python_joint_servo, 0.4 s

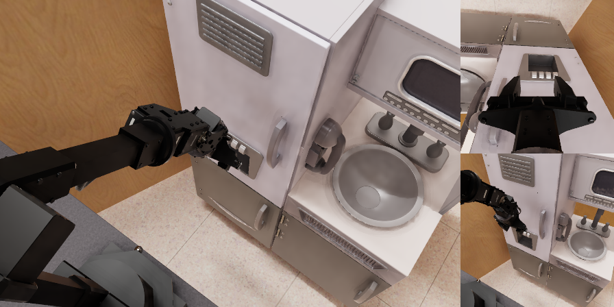R joints 5 -7 51 6 29 -4, 251 32 265, 33 8 -94, -8 100 5, 46. Camera 25 -172 827, 38 29 -88, 61 -80 0
arm.servo_j([0.087, -0.116, 0.895, 0.111, 0.499, -0.077])
arm.gripper.move(0.046)

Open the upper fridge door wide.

arm.servo_j([-0.134, -0.076, 0.825, 0.187, 0.358, -0.288])
arm.gripper.move(0.034)
